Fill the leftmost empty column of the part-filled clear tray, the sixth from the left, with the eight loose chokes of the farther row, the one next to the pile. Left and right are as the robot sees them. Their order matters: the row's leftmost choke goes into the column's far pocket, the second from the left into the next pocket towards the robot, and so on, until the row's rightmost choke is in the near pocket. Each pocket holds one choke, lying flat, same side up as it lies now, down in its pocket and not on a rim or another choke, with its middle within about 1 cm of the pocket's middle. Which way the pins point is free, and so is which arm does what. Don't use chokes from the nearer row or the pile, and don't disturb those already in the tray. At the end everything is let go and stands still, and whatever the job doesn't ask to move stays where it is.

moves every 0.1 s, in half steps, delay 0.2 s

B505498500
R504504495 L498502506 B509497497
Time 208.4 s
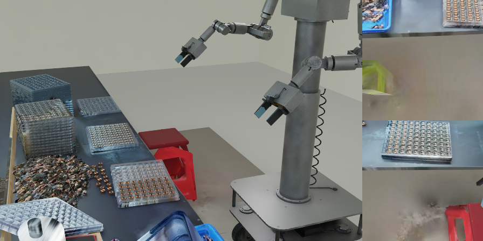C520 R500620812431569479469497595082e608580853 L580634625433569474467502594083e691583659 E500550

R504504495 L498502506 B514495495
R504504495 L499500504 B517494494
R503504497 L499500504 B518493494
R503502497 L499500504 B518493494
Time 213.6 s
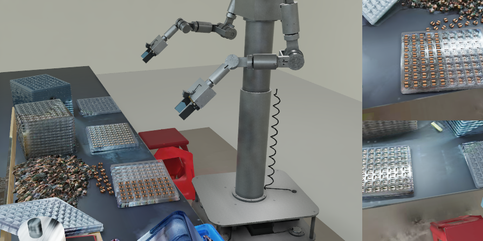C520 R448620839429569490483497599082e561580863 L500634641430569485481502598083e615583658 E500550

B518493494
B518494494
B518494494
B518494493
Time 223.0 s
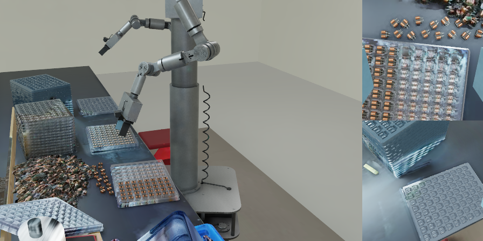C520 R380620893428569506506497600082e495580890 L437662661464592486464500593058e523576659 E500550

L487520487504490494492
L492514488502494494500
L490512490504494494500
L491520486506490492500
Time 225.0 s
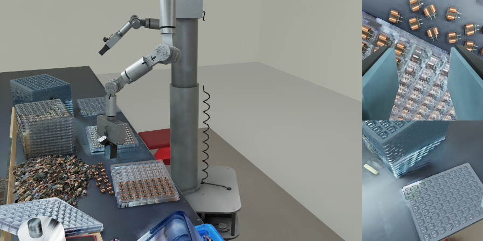C520 R380620893428569506506497600082e495580890 L429683646496600494434502575032e485575657 E500550

L488512491504494496500
L489518486504492492500
L489518484504490492500
L483516487504490492500
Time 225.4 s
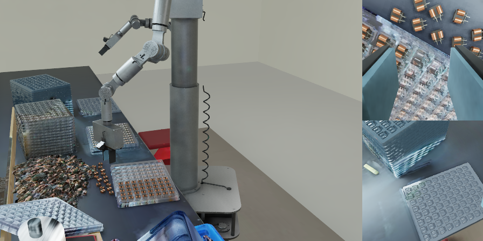C520 R380620893428569506506497600082e495581890 L427688644501600497430503571032e473573659 E500550

R498506498 L485526487506490492500
L494520488504492494500
R500494500 L488516489502492496500e476520495
R502488500 L488520489504492494500e480526489
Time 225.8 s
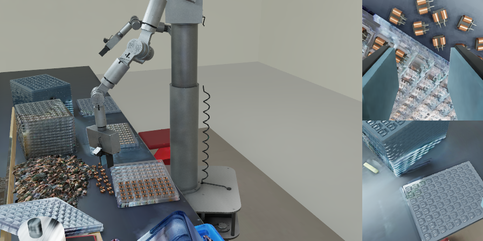C520 R380622892428570506506497600082e494587891 L425691642507600501425505566032e459572661 E500550

R500486500 L489524486504492492500
R500486500 L489520486502492496500
R502486500 L493514488504496494500
R502484500 L494514492504496494500
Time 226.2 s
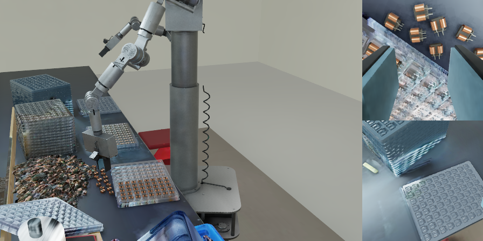C520 R380622893428569506506498600082e491595892 L423695640511599504421506561032e454577659 E500550

R502482498 L492518490502494496500
R502482498 L494516492502494496500
R502482500 L494514492504494496500
R502484500 L492514492504496498500
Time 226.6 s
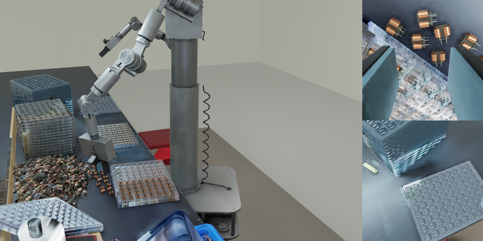C520 R380623892428569506506498600082e488603893 L422698638515599506420508559032e451582657 E500550

R502484500 L494514492502496498500
R502484500 L496512494502496496500
R502484500 L494510494
R502486500 L494510494500496498500
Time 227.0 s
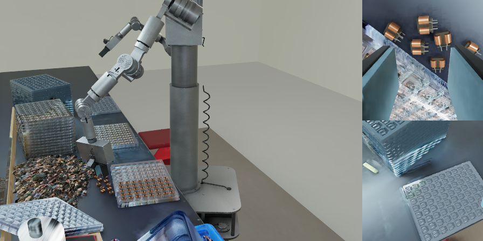C520 R380622892428569506506498600082e484609893 L421700637517598509418509556032e449586655 E500550

R502486500 L498508496
R502486500 L496508496502496498500
R502486500 L498508496
R498490500 L498510496
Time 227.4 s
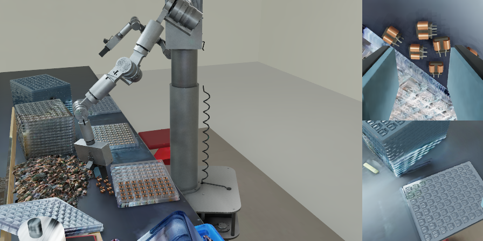C520 R380622892428569506506498600082e481612894 L420701636519598511416510554032e448589654 E500550

R502492500 L498506498502498498500
R502492500e476514501 L498506496
R500494500 L496508496500498498500
R500492500 L498504498
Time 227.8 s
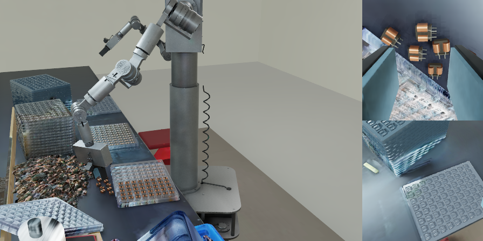C520 R380621892428569506506498600082e478615894 L419702635520597512416511553032e448592653 E500550

R500494500 L496506498
R502494500 L498504496502498498500
R500494500 L498504496
L496508496
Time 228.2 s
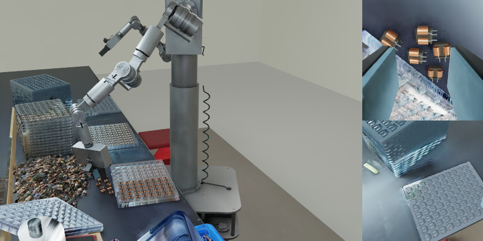C520 R380621892428569506506498600082e476617894 L419703635521597512415512552032e447593652 E500550

R502494500 L498506498500498498500
R502492500 L500506498
R498496500 L496506498502498498500
R500494500
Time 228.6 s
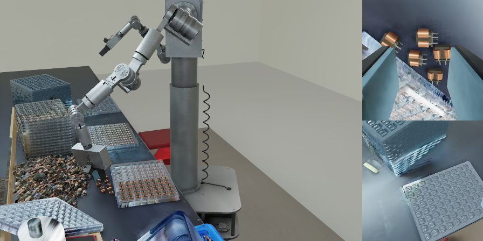C520 R380621892428569506506498600082e474619894 L419704634522597513415512551032e446595651 E500550

R500496500 L498504498
R502494500
R500494500
R500494500
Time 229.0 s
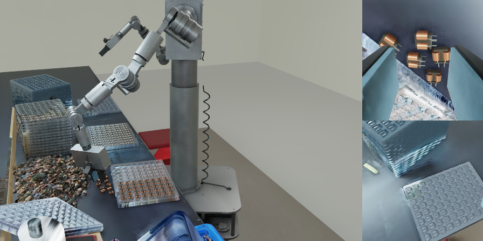C520 R380621892428569506506498600082e472620894 L418704634523596514414513550032e446597651 E500550

hold
hold
hold
L500504500e504504500
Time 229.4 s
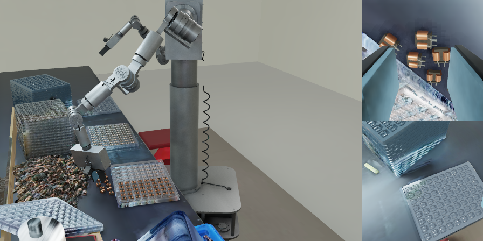C520 R380620892428569506506498600082e471620894 L418704634523596514414513550032e446597651 E500550

L500512498498500502500e514514495
L498520498496502504500e528526491
L500526498494502506500e541534484
L504526498492502508500e551538482
L506524498492502510500e557538483
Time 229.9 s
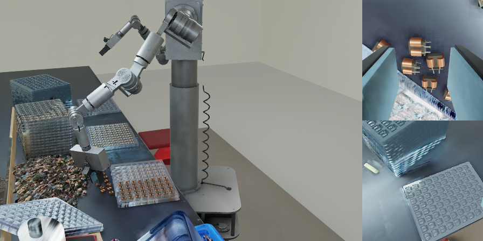C520 R380620892428569506506498600082e471620894 L416706634520597512414511550032e450600649 E500550

L504518496493500512500e557534485
L502510498491500512500e559530485
L504504500491500512500e561526483
L504498500493500512500e559520483
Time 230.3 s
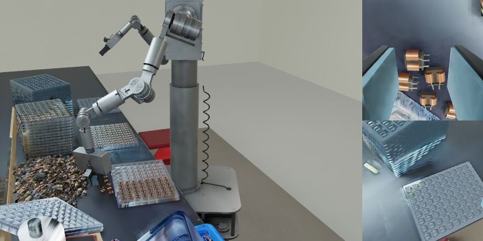C520 R380620893428569506506498600082e471620894 L417710633512599505414507550032e463608645 E500550

L504492500495500512500e551516486
L504492502496498510500e542510490
L504496502498498506500e524506495
Le508502500
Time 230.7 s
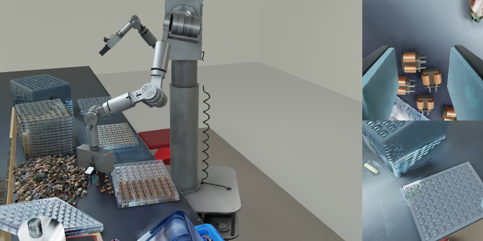C520 R380620893428569506506498600082e471620894 L416709634502600500413502550032e473612642 E500550

hold
hold
hold
hold
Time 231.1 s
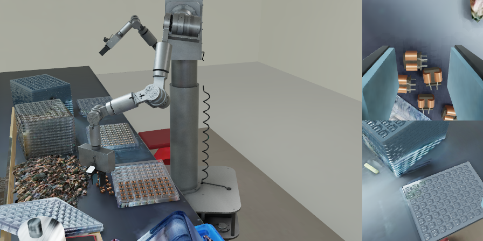C520 R380620893428569506506498600082e471620894 L417708634500600500413500549032e476613641 E500550

L500502500
L500504498
L500506498
L500506500
L500506500
L500506500
L500506500
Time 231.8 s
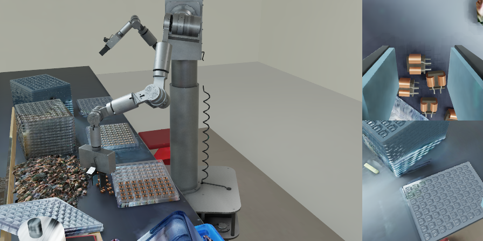C520 R380620893428569506506498600082e471620894 L418709633501600500413501548032e476613641 E500550

L500506500
L500506500
hold
hold
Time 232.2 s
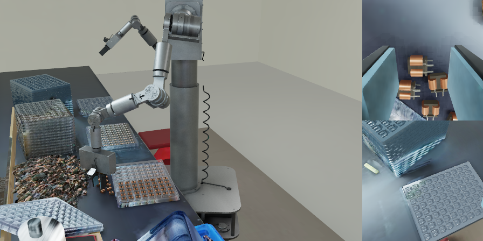C520 R380620893428569506506498600082e471620894 L418711633501600500412501548032e476613642 E500550

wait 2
L502512500
L506524502500496500500
L506516502
L502516500
